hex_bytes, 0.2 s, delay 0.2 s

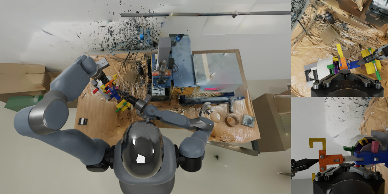R -215 1027 448, -81 13 58, 10 99 -7, 0. L -252 953 475, 13 97 20, 51 11 -85, 0. Camera 1283, -1 93 36, 100 1 0

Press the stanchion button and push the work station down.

800800800800800800FFF7FB80A82C800800800FFF
